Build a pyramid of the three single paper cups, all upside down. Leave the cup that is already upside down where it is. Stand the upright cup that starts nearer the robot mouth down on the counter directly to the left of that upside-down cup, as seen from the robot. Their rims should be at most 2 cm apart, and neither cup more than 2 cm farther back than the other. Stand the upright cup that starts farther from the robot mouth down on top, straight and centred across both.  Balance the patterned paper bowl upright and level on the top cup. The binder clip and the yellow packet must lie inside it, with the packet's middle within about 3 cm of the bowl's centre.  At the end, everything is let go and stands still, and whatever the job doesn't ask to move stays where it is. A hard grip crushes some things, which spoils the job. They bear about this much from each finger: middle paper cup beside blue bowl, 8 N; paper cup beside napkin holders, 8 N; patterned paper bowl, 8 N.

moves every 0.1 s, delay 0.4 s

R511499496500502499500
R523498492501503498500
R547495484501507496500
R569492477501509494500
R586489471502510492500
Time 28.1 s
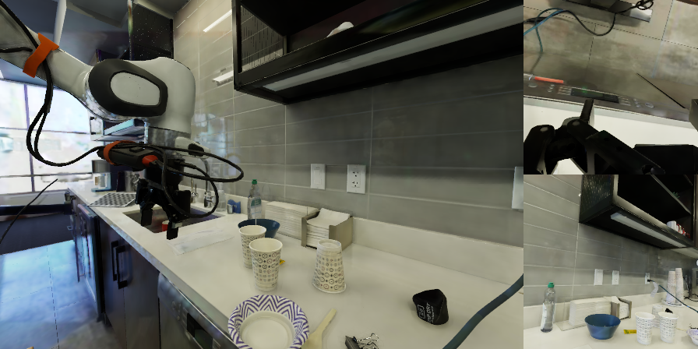C504 R441543359486599501415487550083e368452275

R594488469501511492500
R597489468501511492500
R598489468500511492500
R597490469500511492500
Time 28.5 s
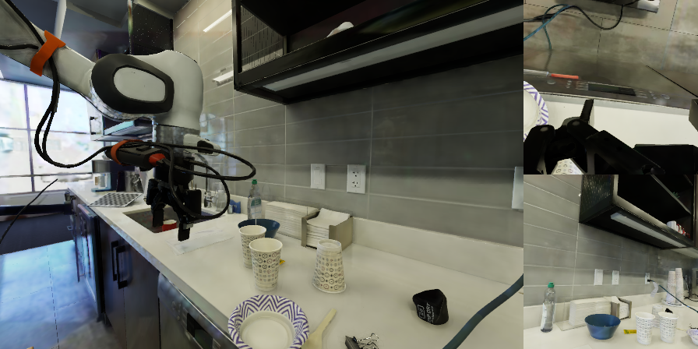C504 R454542354491600505419490557083e369450278

R596490470499510492500
R584492473499509494500
R574493476499507495500
R559495481498505496500
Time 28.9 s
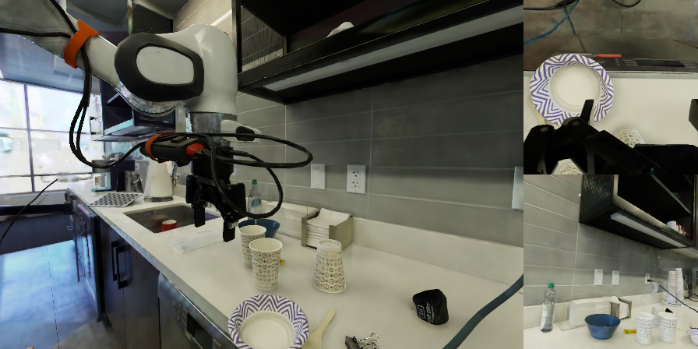C504 R477539345499600508425494566083e375447284

R549495485499504496500
R533496491499502497500
R522496494
R513496497
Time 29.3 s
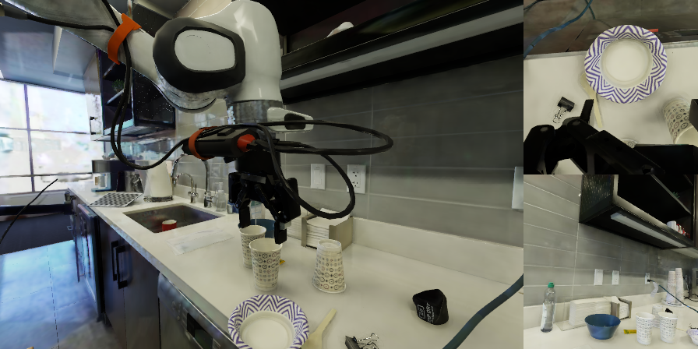C504 R499537338506599509432498574083e385444291

R510496498
R508497498
R507497497
R507498497
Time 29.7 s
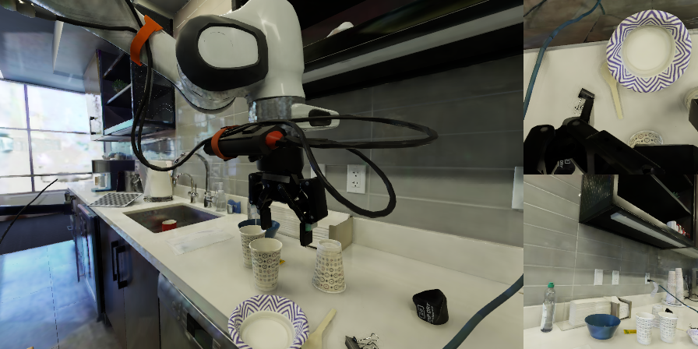C504 R507536335508599507435500576083e390443295

R505499498
R503500500
hold
hold
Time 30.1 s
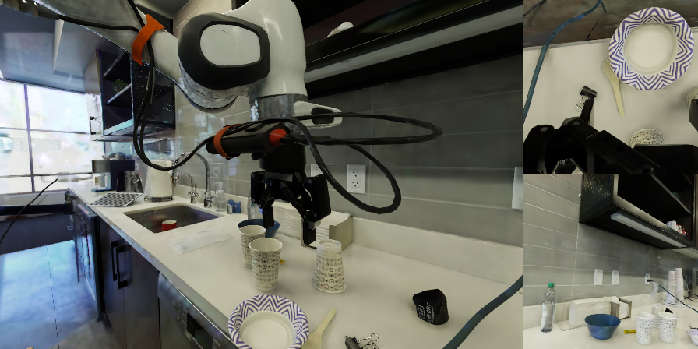C504 R508536335509599507434500576083e391443295

hold
hold
hold
hold
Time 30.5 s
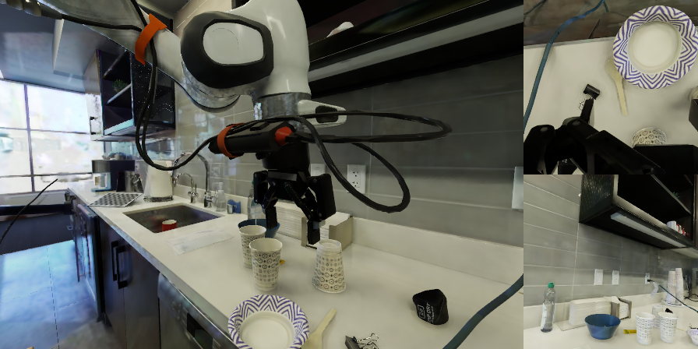C504 R509536334510599507434501575083e391442295

R507509501500505501472
R515520501500509502472
R530540502499518504475
R543557502497526506484
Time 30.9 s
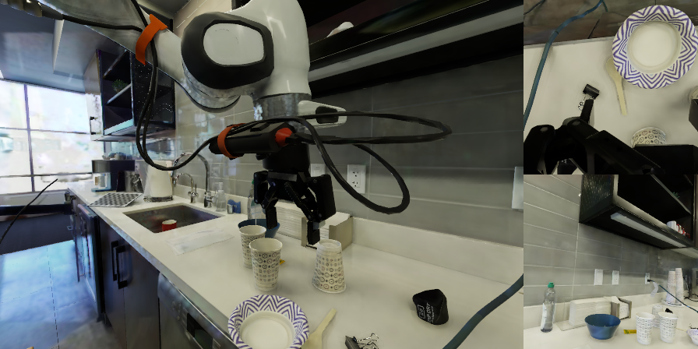C504 R509536334509599507434501575083e392442296

R553569502495531507493
R559575503494533508500
R558570503494531507500
R554563502494528506500
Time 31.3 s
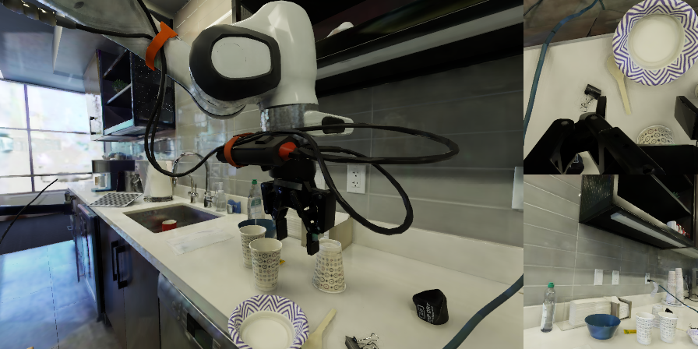C504 R513541335509599509441498581058e397443299

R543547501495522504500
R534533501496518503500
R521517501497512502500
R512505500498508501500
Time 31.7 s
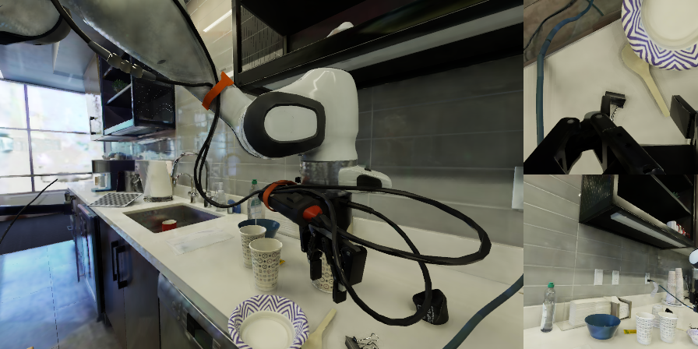C504 R526561336503600504466497594055e417446313

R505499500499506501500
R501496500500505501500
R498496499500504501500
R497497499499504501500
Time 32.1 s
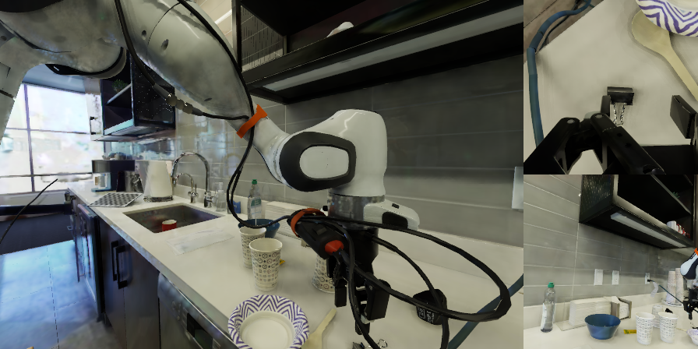C504 R536573336501600500480500598055e430453321

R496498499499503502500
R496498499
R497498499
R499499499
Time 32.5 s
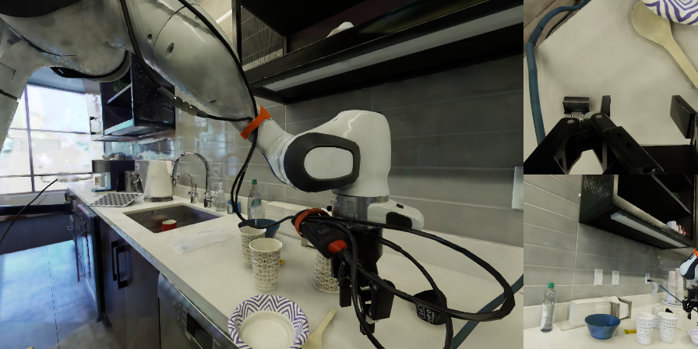C504 R538572336501600500483500598055e431454322

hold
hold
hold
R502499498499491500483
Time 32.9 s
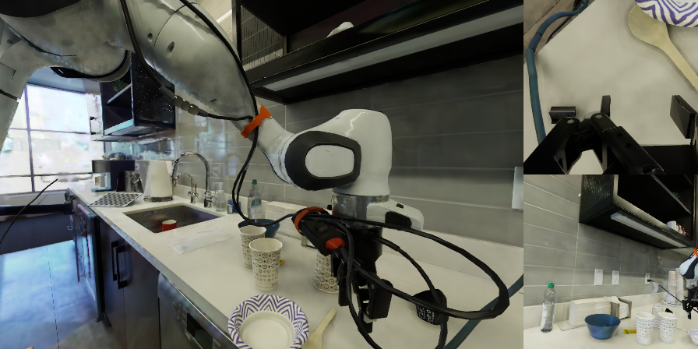C504 R537572336500600500485500599055e431454322

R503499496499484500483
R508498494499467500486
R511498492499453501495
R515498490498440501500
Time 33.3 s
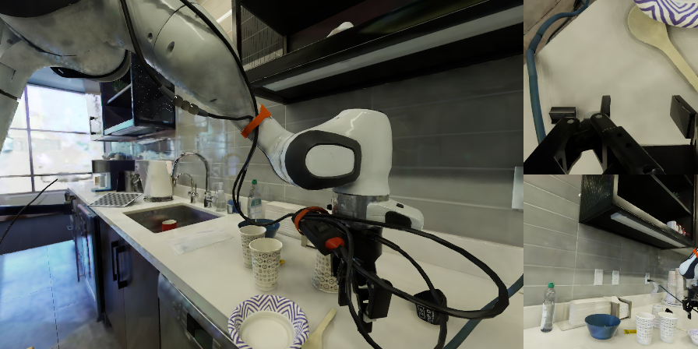C504 R537572336499600500485500599054e431454322

R519499490498434502500
R520502489498430502500
R521504489498428502500
R521508487498430502500
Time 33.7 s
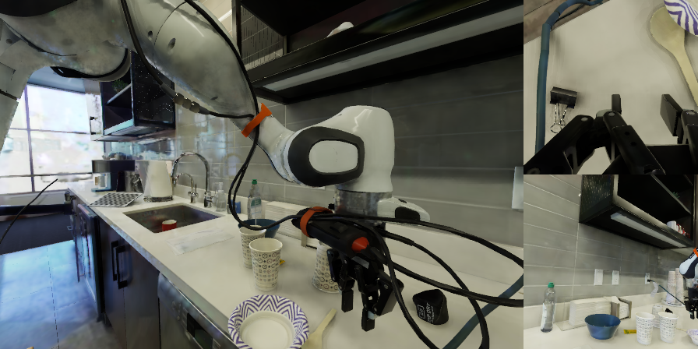C504 R538571334500600498456502590038e432454321

R520511485498433502500
R517514484498441502500
R516517483499449501500
R514517487500460500500
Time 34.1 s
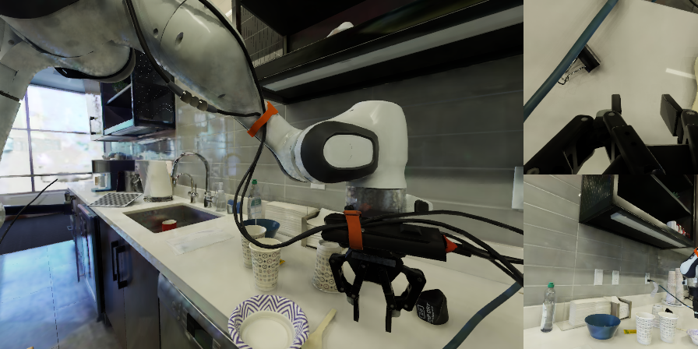C504 R543570330500600495409502542038e434455320

R513515491500469499500
R511511497501480498500
R510507502501487498500
R508505504501492498500
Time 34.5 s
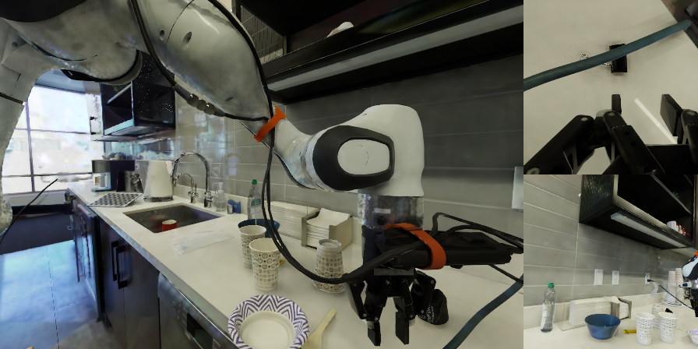C504 R546573323500600493402499483038e438457318

R508504504501494498500
R508504504501495498500
R507504503501496498500
R506504502501497498500
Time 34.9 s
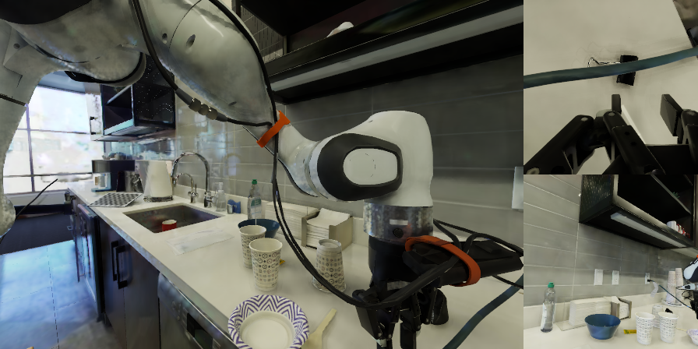C504 R547575322500600492405498470038e439458317

R504503501
R502502501
hold
hold
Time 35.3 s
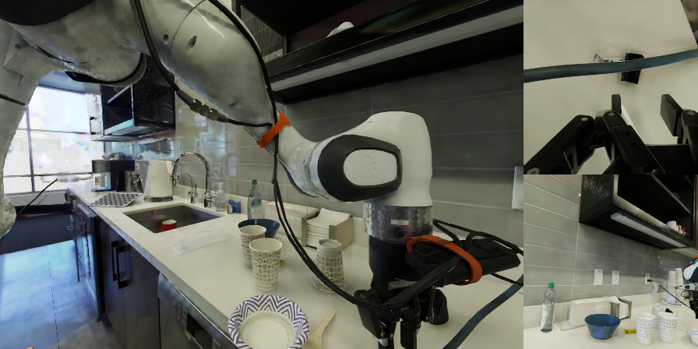C504 R548575323502600493406499467038e439458317

hold
hold
hold
R500507498
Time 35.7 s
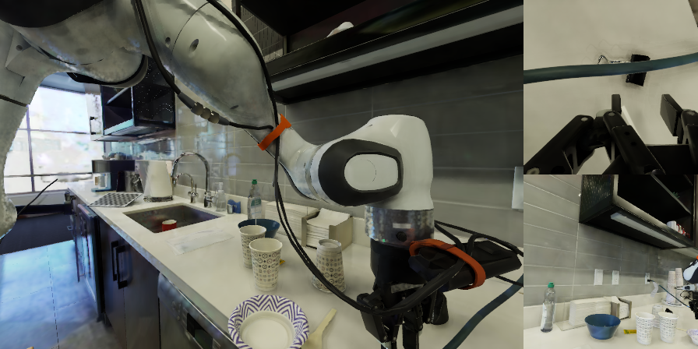C504 R549576323503600493406500465038e440459317

R501516497
R501523496
R500528496
R500526497
R499521498
R498516499
R498513500
R498508501
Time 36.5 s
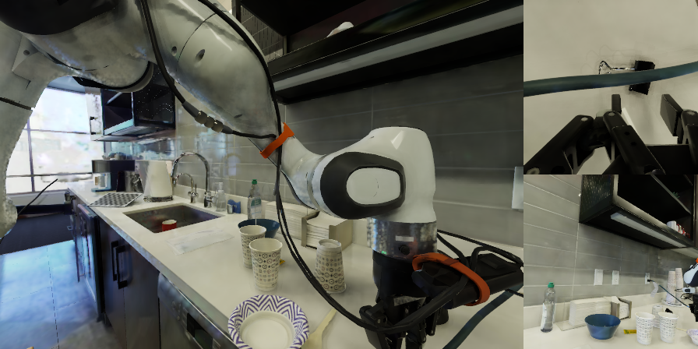C504 R550582321503600492406500466038e442460318

R497505501
R497503502
R497502502
R497502502
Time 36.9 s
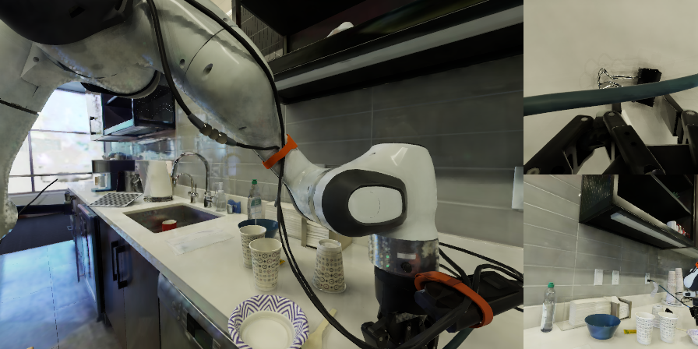C504 R550586321503600492406500465038e444462318

R497502502
R497502501
R497502501
R497501501
R498500501
hold
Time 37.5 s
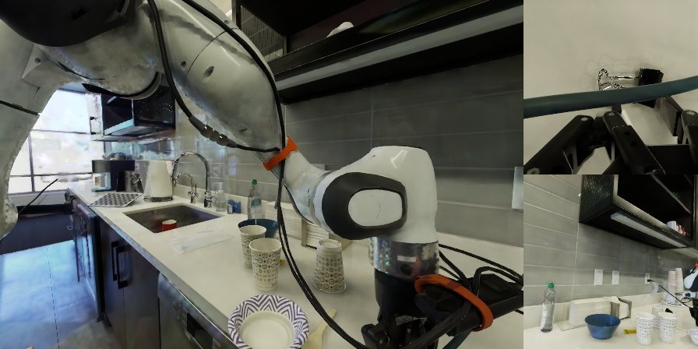C504 R550586321503600493406500465038e445462318

hold
hold
hold
hold
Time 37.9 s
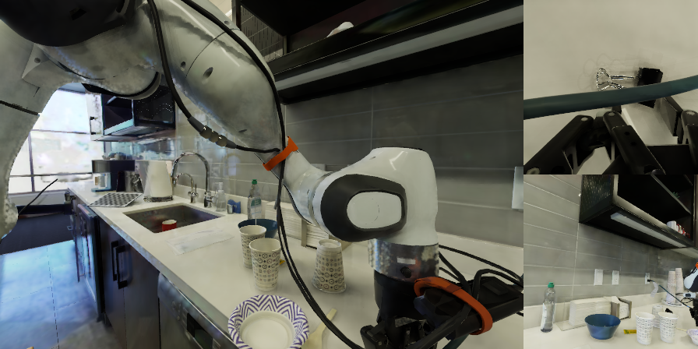C504 R550587321503600493406500466038e445462318

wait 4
R498499500500500500462
R499499500500500500462
R499500500500500500465
R499501499500500501474
R500501499500500500481
R500501499500500500481
R500501499500500500481
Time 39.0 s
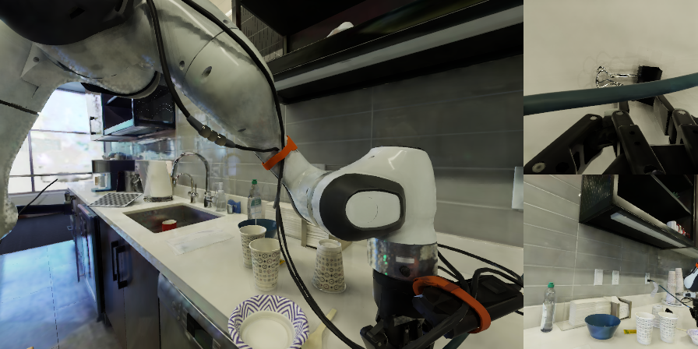C504 R549587321503600494406501466023e444462318

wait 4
R497496507
R494491514
R486480520
R479470525
R470457525
R462449523
R464451516498503501490
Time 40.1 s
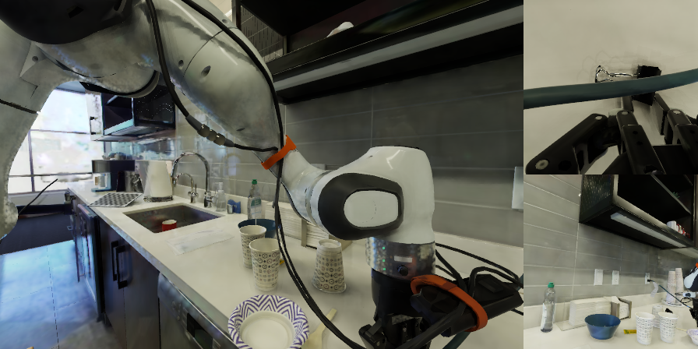C504 R549586322503600494406500465019e443461318

R468458509497503500490
R478471502497502500490
R487483498497502500490
R493490496496502500490
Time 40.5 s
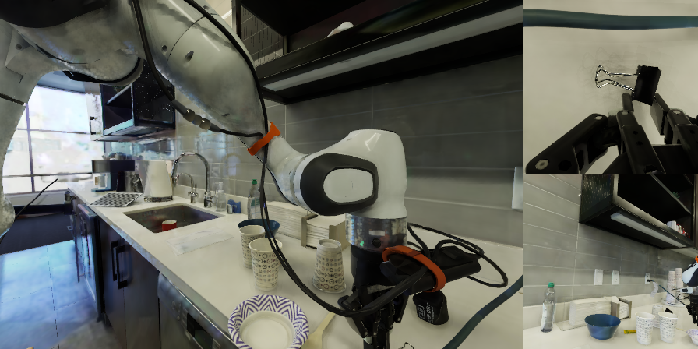C504 R541577331503600496407501464019e436456318

R497494496496502500490
R499494497496502500490
R500493497496503500490
R500492498497502500490
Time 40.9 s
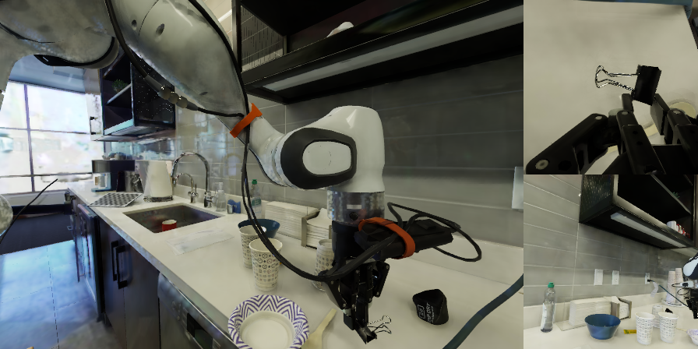C504 R536571333503600497407502464019e429452317

R501493499
R502494500
R503497499
R503499499
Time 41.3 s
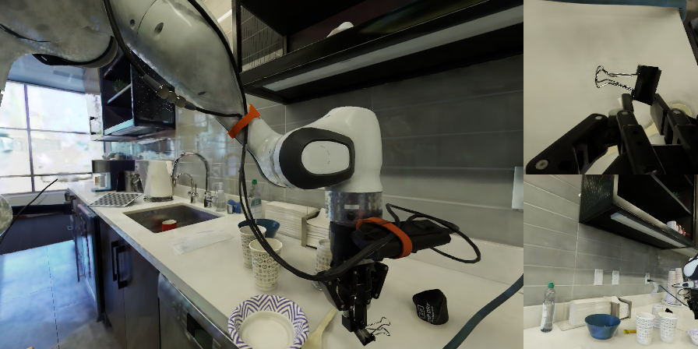C504 R535571332502600495406500465019e429451316

R503501499
R502502499
R502502500
R502502500
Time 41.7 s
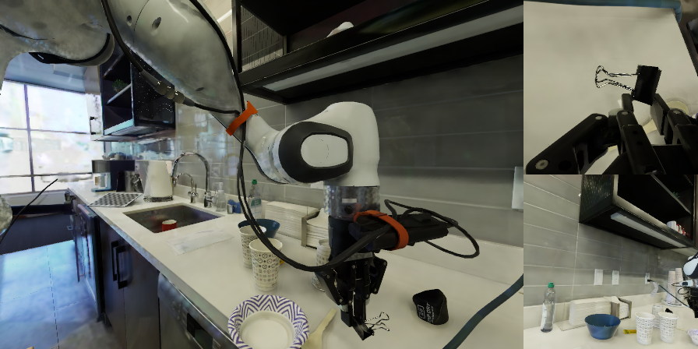C504 R535569332503600494406500465019e428451316

R502502501
R502502501
R502503500
R502503500
R501502500
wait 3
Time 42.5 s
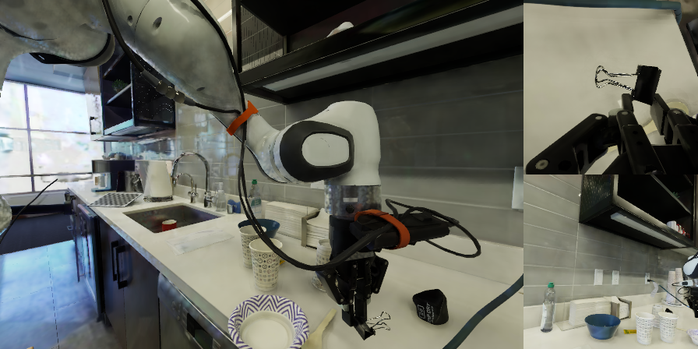C504 R536569332503600493406500466019e428451316

hold
R487500504500498500490
R474500507501496500490
R450500514501493500490
R429498517501490500490
R414495520502487499490
R405493522503486498490
